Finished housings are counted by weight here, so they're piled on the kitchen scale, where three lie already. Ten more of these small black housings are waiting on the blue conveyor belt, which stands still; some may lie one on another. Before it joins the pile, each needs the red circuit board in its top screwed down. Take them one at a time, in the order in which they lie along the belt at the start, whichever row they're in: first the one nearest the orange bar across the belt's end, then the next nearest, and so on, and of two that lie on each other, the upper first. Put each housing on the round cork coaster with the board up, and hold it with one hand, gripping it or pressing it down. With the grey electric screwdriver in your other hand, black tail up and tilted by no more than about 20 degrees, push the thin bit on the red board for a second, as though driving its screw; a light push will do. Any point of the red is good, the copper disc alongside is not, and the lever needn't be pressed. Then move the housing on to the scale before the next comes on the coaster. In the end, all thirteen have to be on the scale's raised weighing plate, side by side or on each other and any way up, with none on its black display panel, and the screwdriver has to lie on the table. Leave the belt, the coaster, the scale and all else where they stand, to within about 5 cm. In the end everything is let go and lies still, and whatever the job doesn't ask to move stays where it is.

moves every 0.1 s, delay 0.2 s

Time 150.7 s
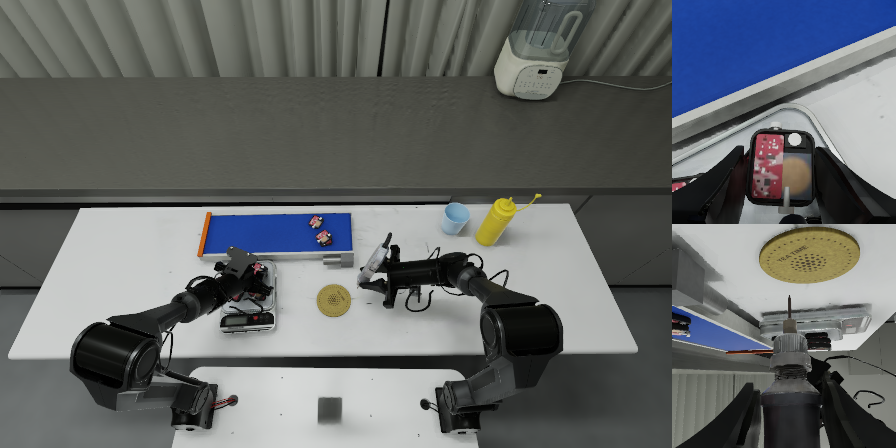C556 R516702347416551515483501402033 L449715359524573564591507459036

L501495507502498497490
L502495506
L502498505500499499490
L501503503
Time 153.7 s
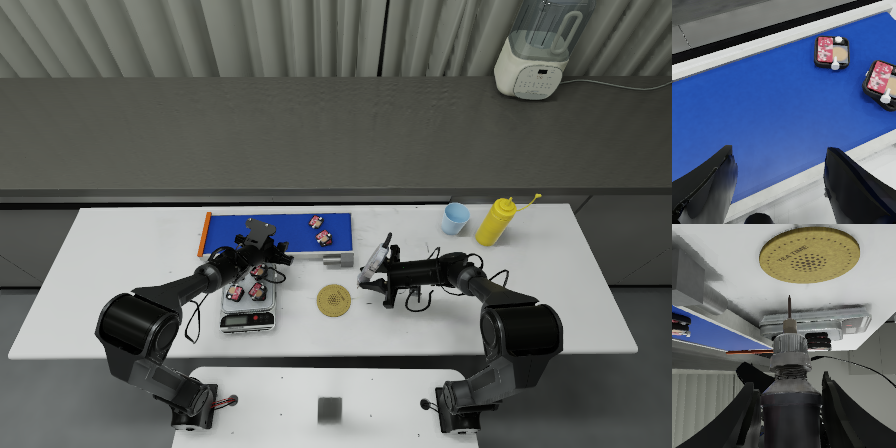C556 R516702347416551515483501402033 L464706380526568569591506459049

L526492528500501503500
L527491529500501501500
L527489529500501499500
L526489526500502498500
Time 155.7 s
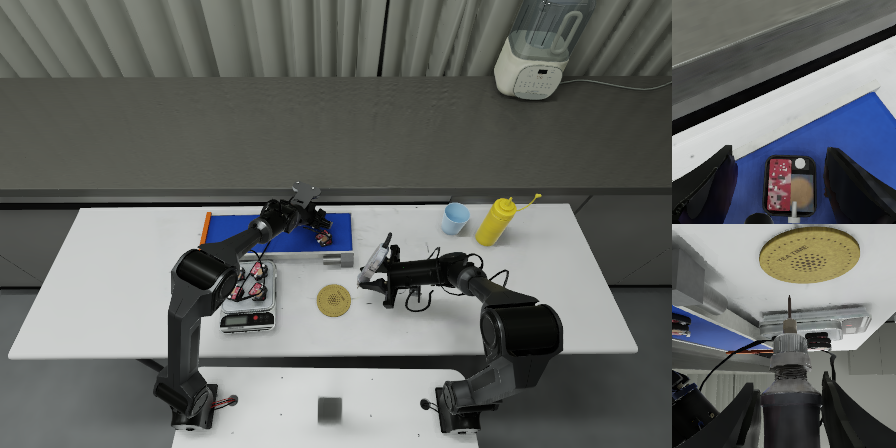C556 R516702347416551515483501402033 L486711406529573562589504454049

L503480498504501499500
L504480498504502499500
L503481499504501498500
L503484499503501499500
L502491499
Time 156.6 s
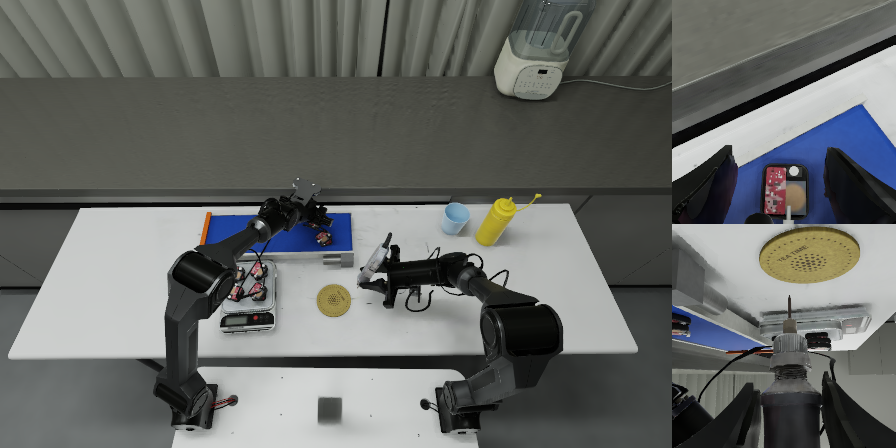C556 R516702347416551515483501402033 L487706406530571564588505453049

hold
L499512500498500501500
L499524501496500502500
L499533501495500502500
L499540501493500503500
L499535501494500503500
L499529502495500502500
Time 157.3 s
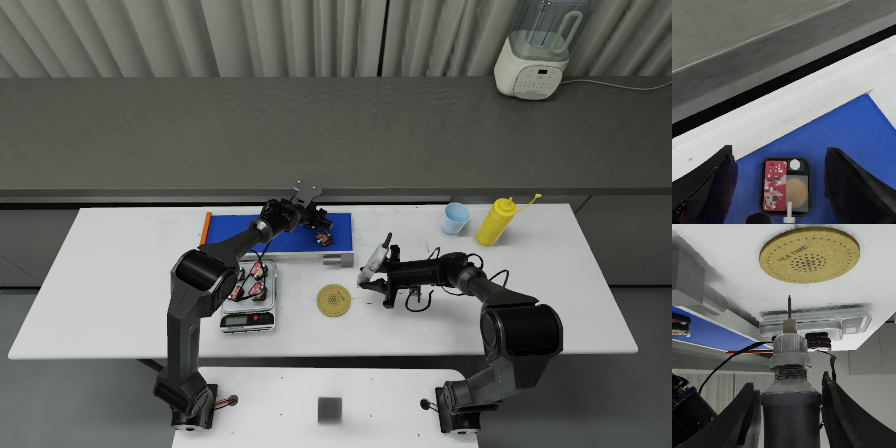C556 R516702347416551515483501402033 L487712405529574561588505453049

L500521502497500501500
L500517503498500501500
L501512503
L501508502
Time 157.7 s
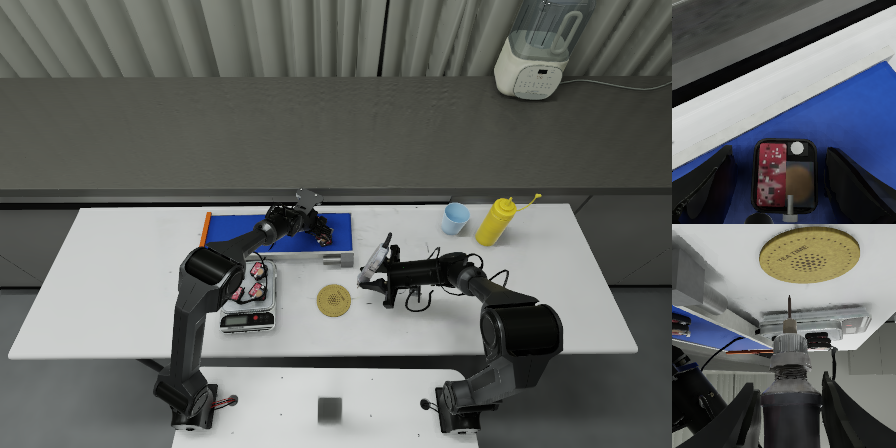C556 R516702347416551515482501402033 L486719405527577557588505452049

L500508502499500500475
L500508501499500500475
L500507502499500501486
L500506502499500500489
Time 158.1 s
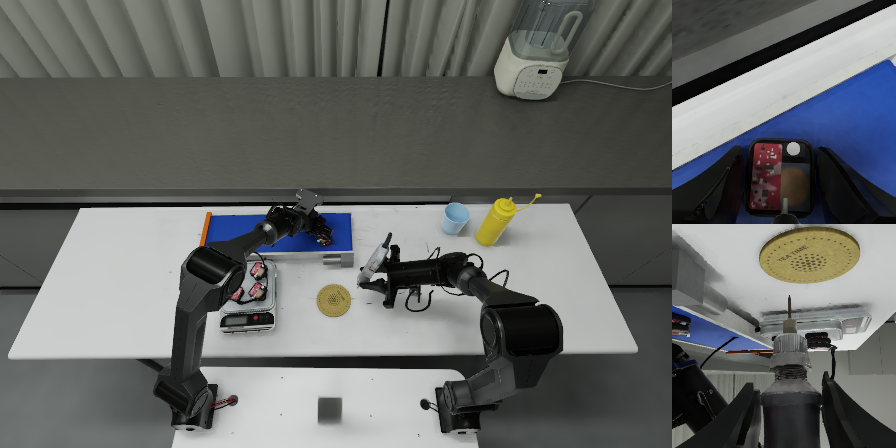C556 R516702347416551515482501402033 L487720405527577557588505452036

L499506501499500500489
L499506499499500501489
L499497499500500500490
L499489499501500499490
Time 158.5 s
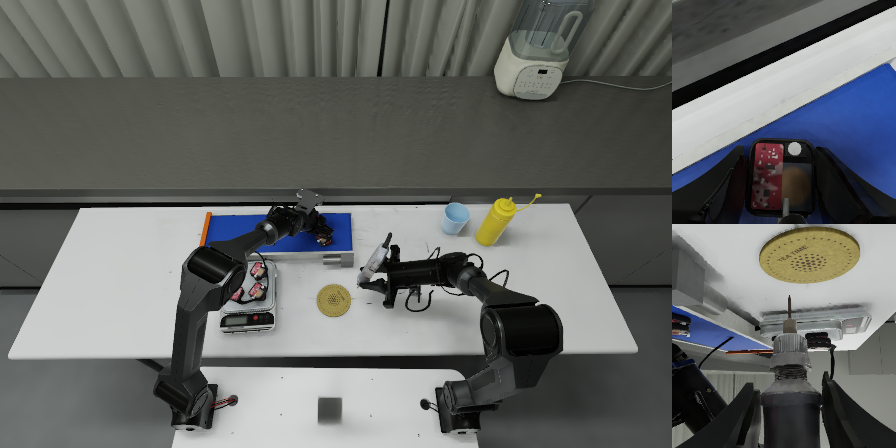C556 R516702347416551515482501402033 L487720406528577558588504452036

L499480499503500499490
L499471499504500498490
L499472499504500498490
L499478499503500498490
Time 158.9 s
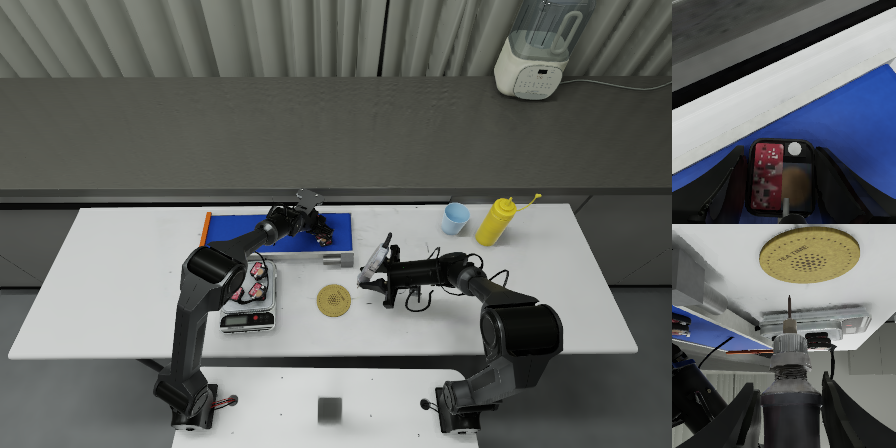C556 R516702347416551515482501402033 L487719406528576558588504452036

L499486499
L498490499
L498489499
L498489499
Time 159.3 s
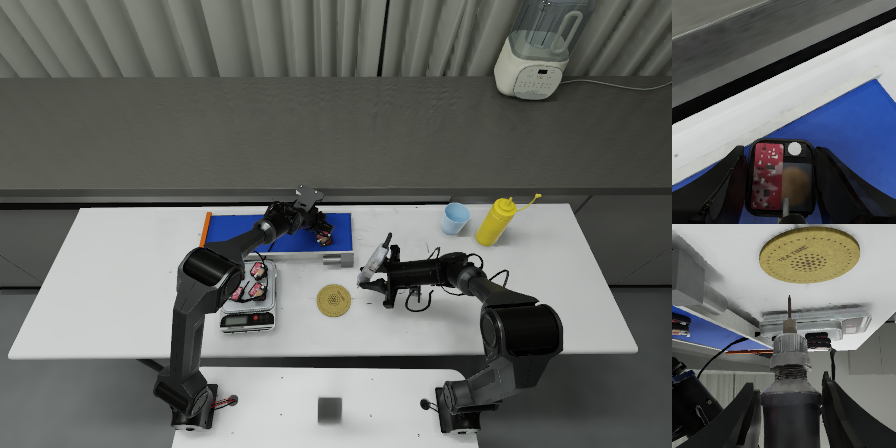C556 R516702347416551515482501402033 L487715406529575560588504452036

L498491499
L499494500
L499498500
hold
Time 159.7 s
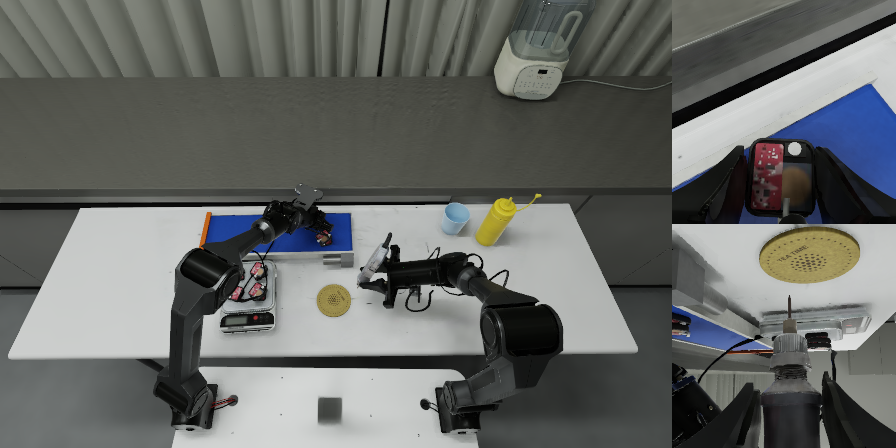C556 R516702347416551515482501402033 L487713405530574560588504452036

hold
L502495489502501501490
L506490478503502502490
L510488468504504503490
L516489464505507503490
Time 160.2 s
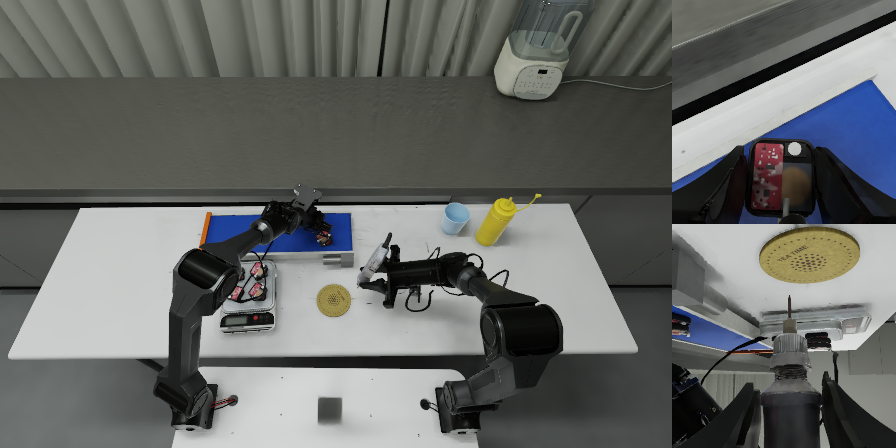C556 R516702347416551515482501402033 L486712402528575560588505452036

L517493461506509504490
L517497460505511504490
L517501460505512504490
L517504460504514504490
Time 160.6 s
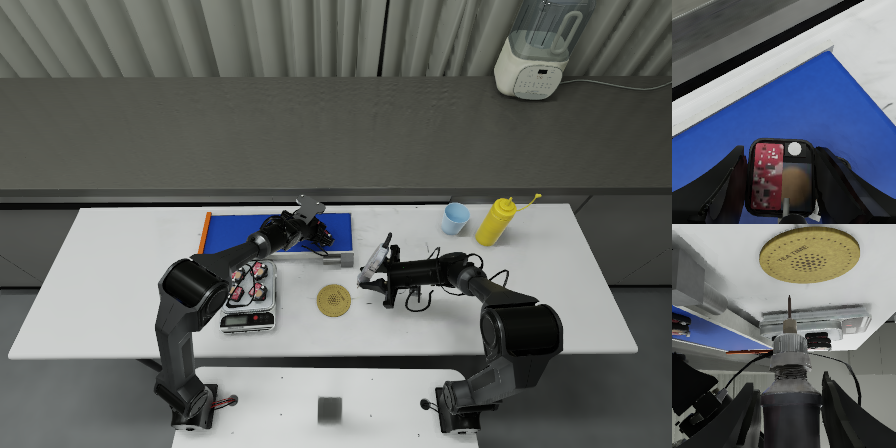C556 R516702347416551515482501402033 L489709389529573561584511446036

L517508460503513501490
L517512459501513499490
L518516460500512493490
L518520460499512490490
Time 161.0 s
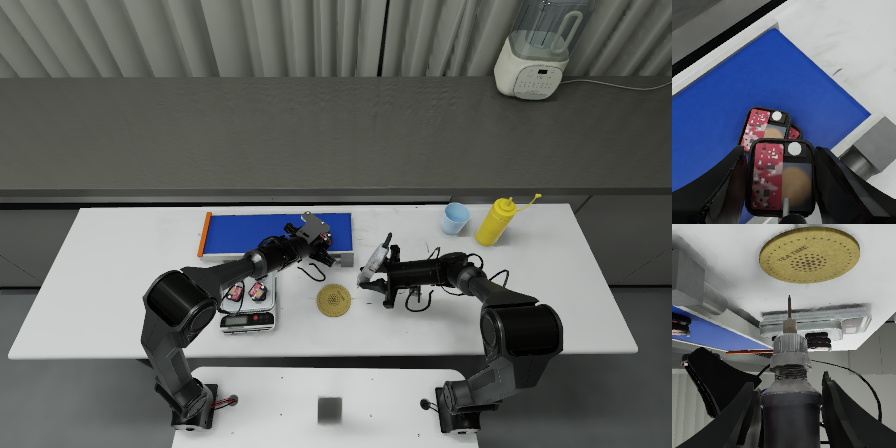C556 R516702347416551515482501402033 L492709376536571560576515436036

R495502501499498500490 L517523460498513492490
R491505502498496501490 L517525461497514496490
R483508504497493501490 L516526462496516501490
R480511503496492501490 L515527465496516503490
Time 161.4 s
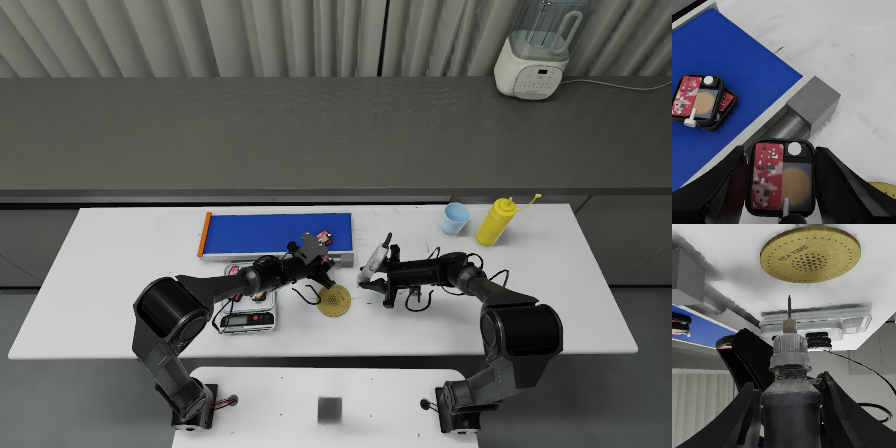C556 R516702348416551515483501402033 L495714364549569553568508427036

R482508501497493501490 L512523472497513503490
R484506499497494501490 L510522476496511503490
R486505499498494502490 L509523478495510503490
R487504499498494502490 L508524479495509503490
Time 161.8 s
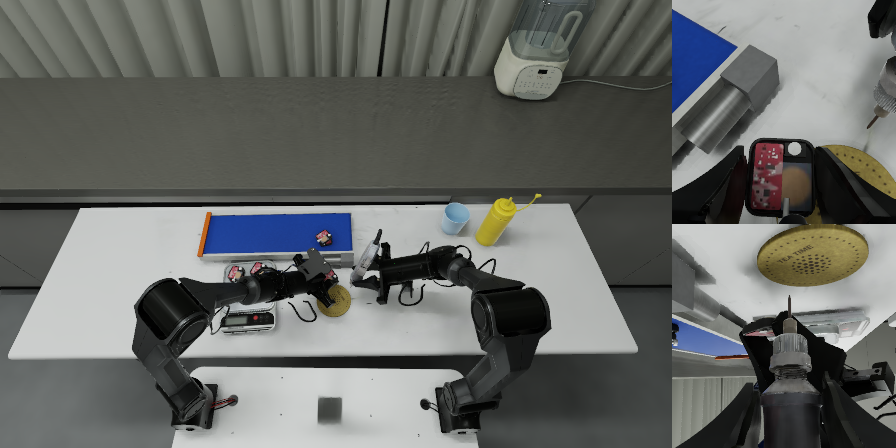C556 R511705349415552508489498401033 L498718355555570545557508418036

R489503498498495501490 L506524481495508503490
R491501498499496501490 L504523484495506504490
R492501497499496501490 L503523486495505504490
R493502497498496501490 L503523486494503504490
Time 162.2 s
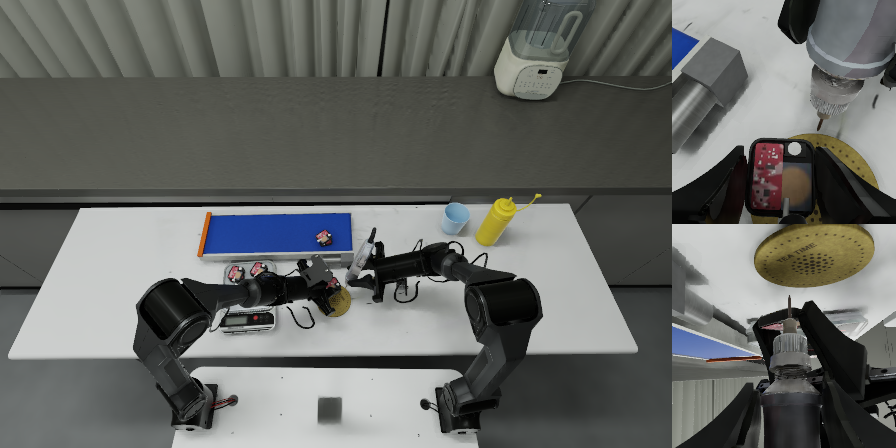C556 R509707350414551505492497400033 L500720351558571540550508414036

R493501497498496501490 L503523487494503504490
R493501496499496501490 L502523487494503504490
R493501496499496501490 L502524486494502504490
R494500495499496501490 L501522489495502503490
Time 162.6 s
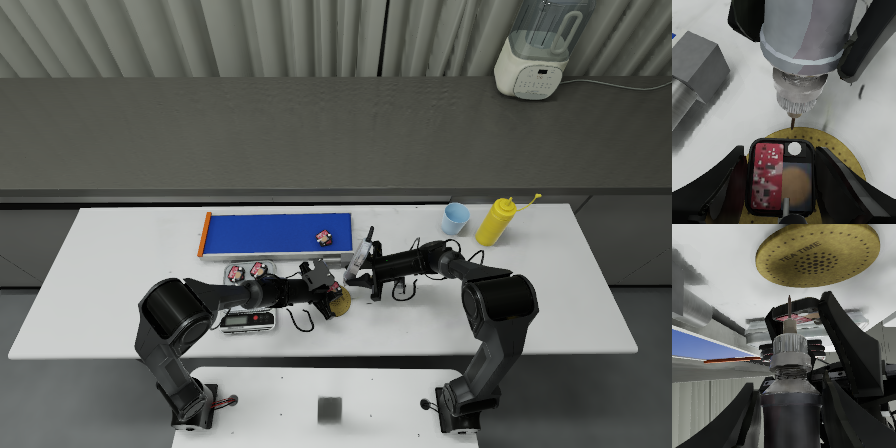C556 R507707351414551503493496400033 L501721349558573537547507412036

R495499495499497501490 L501520491496501503490
R496499495499497501490 L500518493496501503490
R496499495 L499518494496500503490
R496499495 L499518494496500503490
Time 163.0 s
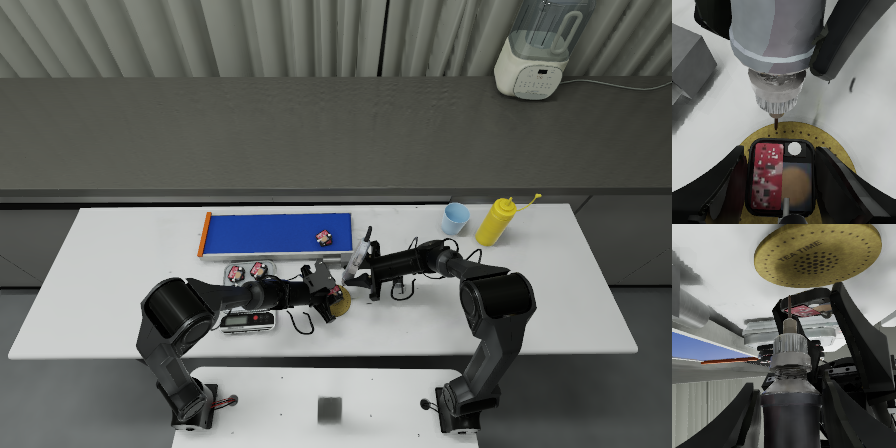C556 R507708351414551502494495400033 L501722347558573536546507411036

R497499496 L499518494496500503490
R499500497 L499514495497500502490
L500508497
L500503499
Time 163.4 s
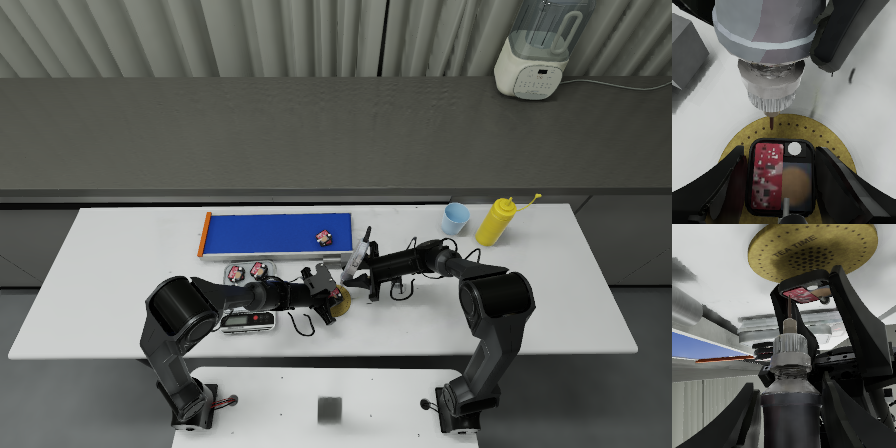C556 R506707350413550500497495400033 L501726346556575534546505411036

hold
hold
hold
R496502499500499500490 L500503500499500501490
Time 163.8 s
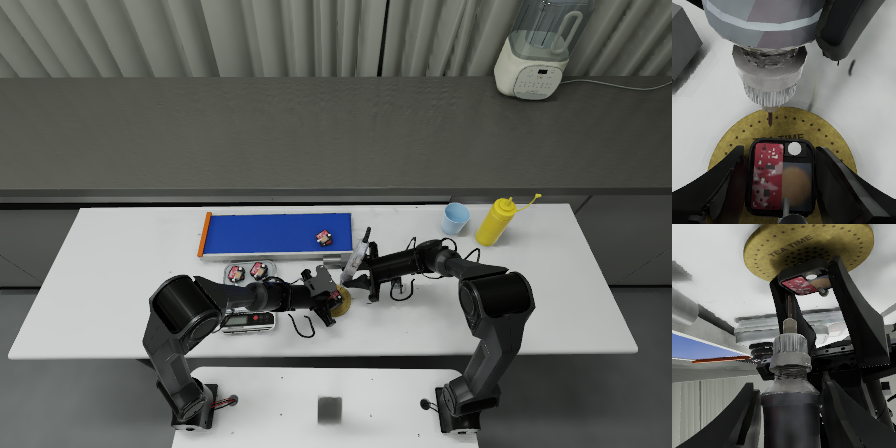C556 R506708350413550500497494400033 L501727346556576533546505411036

R493505497499498500490 L500506500
R492509498498497499490 L500507500498500502490
R492510500498498499490 L500506500
R495508501 L501503501
R498508502498500499490 L501501502
R499507503 L501502502
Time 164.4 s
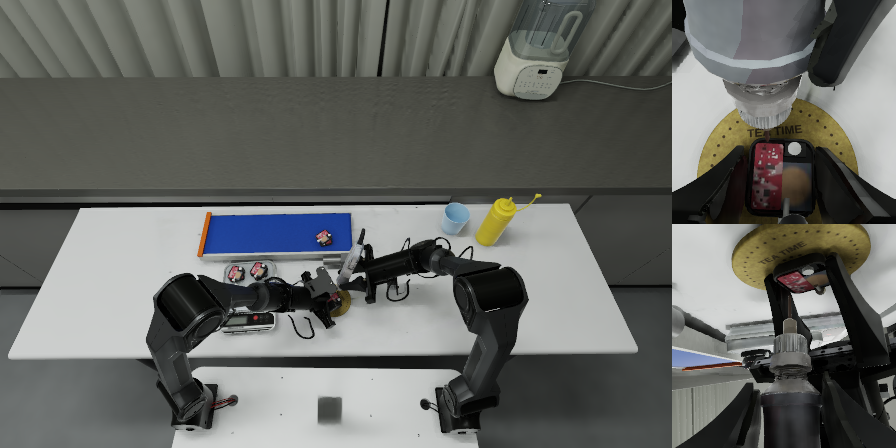C556 R503711348414551495501491400033 L501729345555577531546503411036

R500507504499500499490 L501502502
R500507503498500499490 L501502501
R500508503 L500502501
R500507502 L500502501
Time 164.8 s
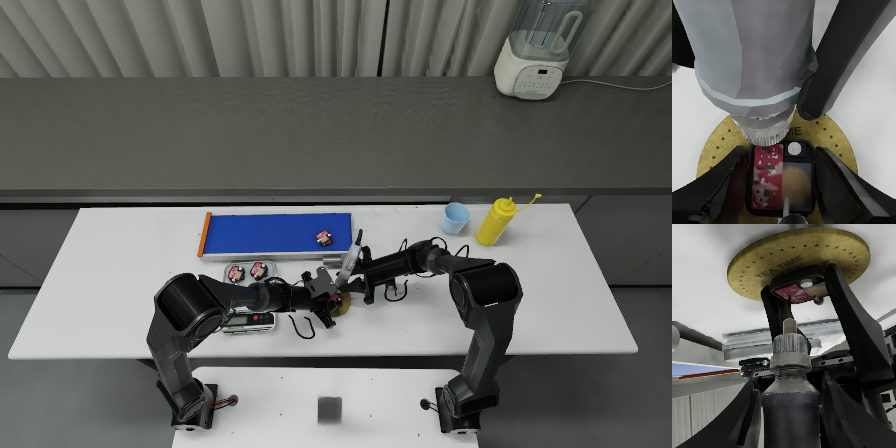C556 R502713349414551493501489401033 L501729345556577531546503411036

R501506501 L500502501
R501506501 L500502501
R501506501 L500502501
R501506501 L500502501
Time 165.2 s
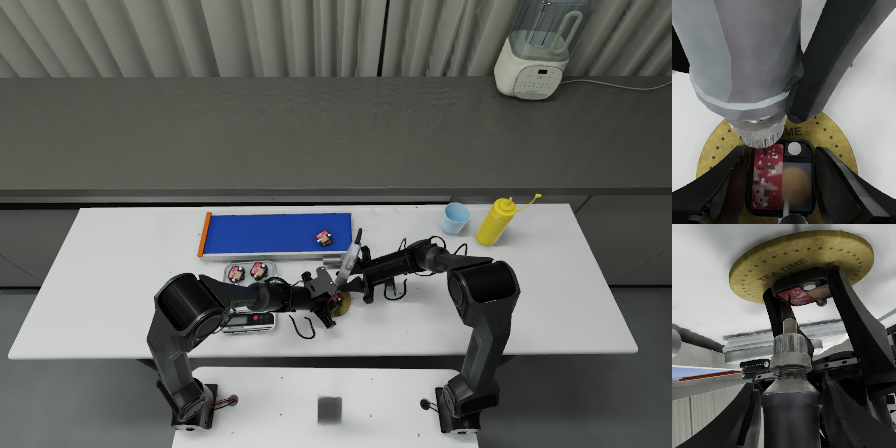C556 R502713349414550493501488401033 L501729345556577532546503411036

R502506501
R502506501
R501506501
R501505501
R501505501
R502505501
R502505501
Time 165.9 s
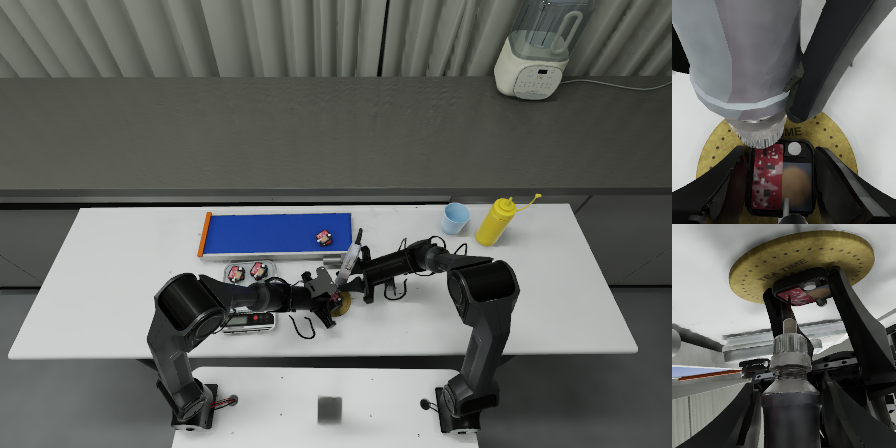C556 R502713349414550493502488401033 L501729345556577532546503411036

R502504501
R501504501
R501504501
R501505501
R501504501
R501504501
R502504501
R502504501
R502504501
R501504501
R501504501
R501504501
R502496500502501499490
R502488498504501500490
R499488497504500500490
R495490496503499500490
R495493496 L498502499
R496496497500498501490 L498502499
R496496498 L498501499
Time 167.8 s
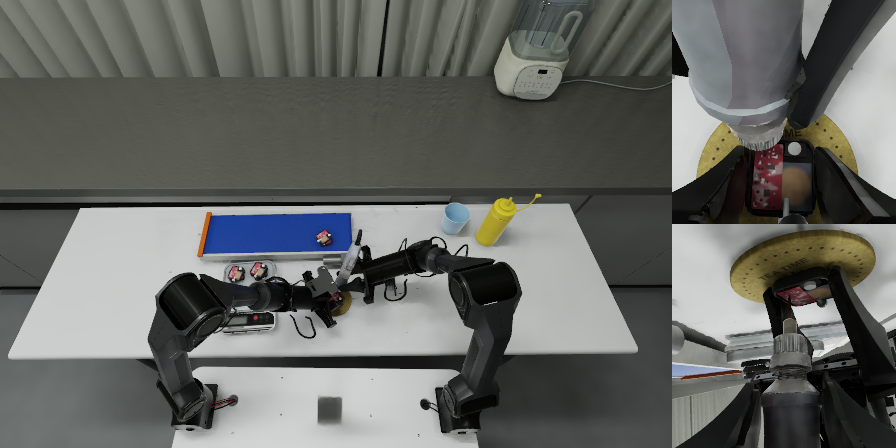C556 R502713349414551494501491400033 L502729346556577532545504411036

R496499498499499501490 L498501499
R496502499498499500490 L498501499
R496504499 L498501499
R496505499497499500490
R497505499 L499501499
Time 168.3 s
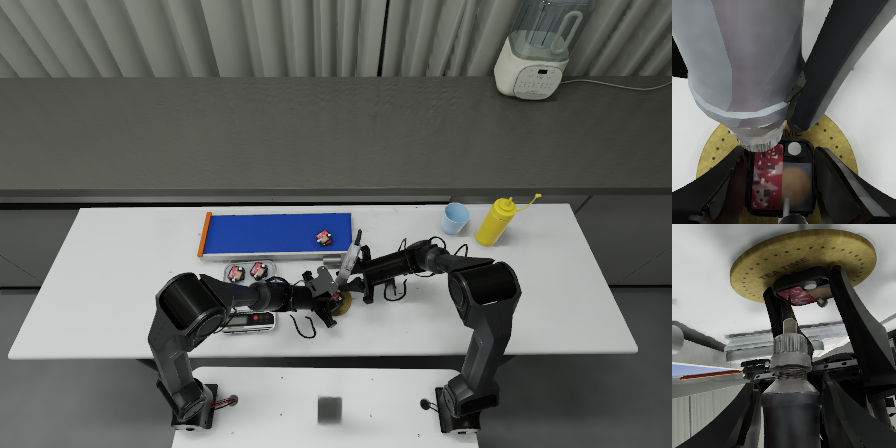C556 R502713349414551494501490400033 L501729346556577532546503411036

R497505498
R497504498 L499501499
R497504498
R497504498
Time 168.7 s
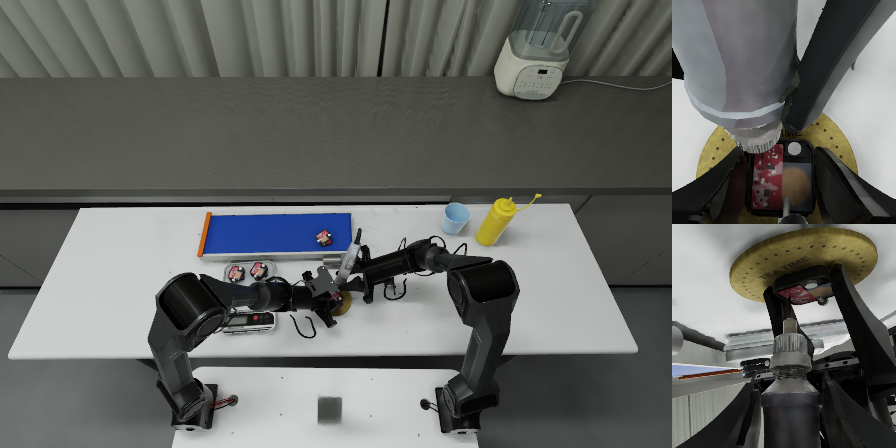C556 R502713350414550493502489401033 L501729346556577532546503411036

R497504498
R497504498
R497504498
R497504498
R497504497
R497504498
R497504498
R497504498
R497504498
R497504497
R497504498
R497504498
R497504497
R497504498
R497504498
R497504498
R497504498
R497504498
R498490495503499500490
R499475493507499501490
R506465493507502501490 L499495499501501500490
R513455494506505501490 L499488499502501499490
R522458495504508502490 L494476501504499497490
R530467498504512501490 L489465502506497494490
R530481499503512501490 L479463507504491494490
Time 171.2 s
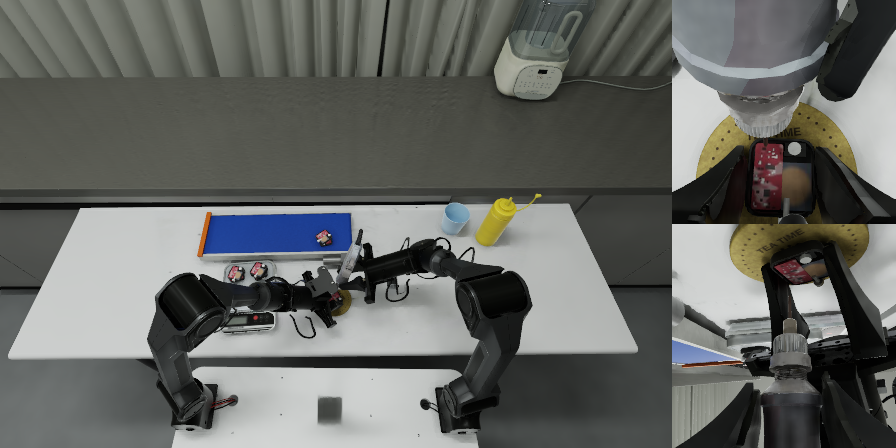C556 R505705348415552500498496400033 L501728345555577532544505411036

R527489499502511501490 L471467510502487494490
R519495500502508501490 L464472513500482495490
R513496501502506502490 L462475512499481496490
R507493501502504502490 L461476512499480495490
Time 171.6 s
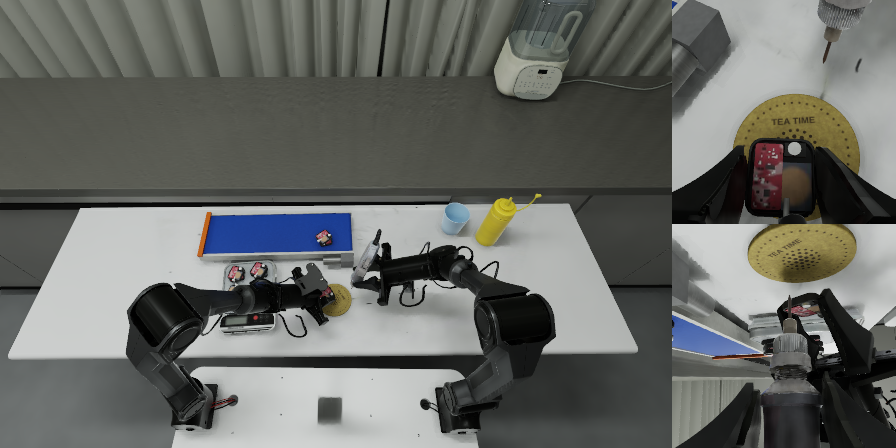C556 R514704347416553511486498401033 L493720346554574539553506416036

R503490501502503503490 L461477512500480495490
R501489501501502503490 L460478512500478495490
R500489501501501503490 L459479512500477495490
R500489501501501503490 L458480512501475497490
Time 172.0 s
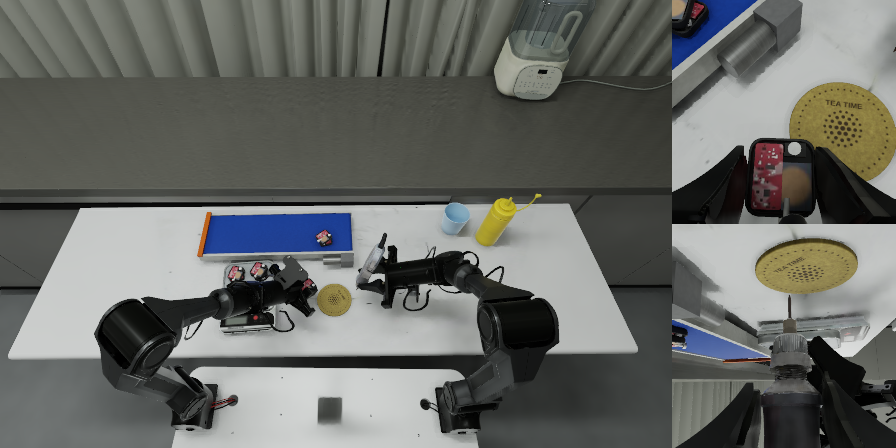C556 R516705347417553514484500401033 L481714349547573549569505428036

R500489501 L457481512501473499490
R499490500 L456484512501473499490
R499493499 L455486512501472498490
R499496499 L454489512502474498490
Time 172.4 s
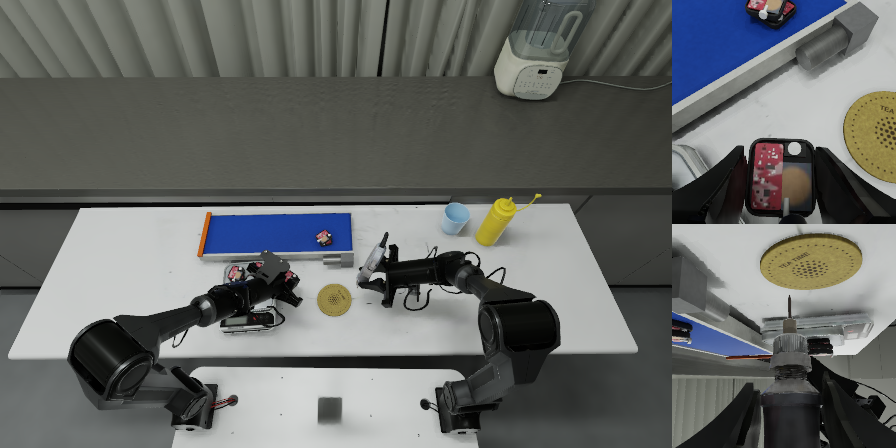C556 R516703348416552515483501402033 L469709353533573560585504448036

R499498500 L453490512503475499490
L452493512503476499490
L451495511503477500490
L450499511502476500490
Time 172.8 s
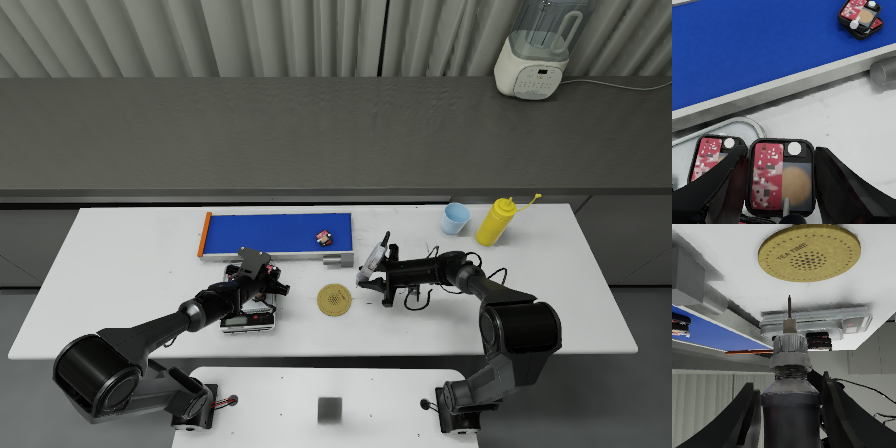C556 R516702347415551515483500401033 L456706356519571568596502471036

L449501511501476501490
L462501509501482502490
L467507507499484502490
L470513506498485503490
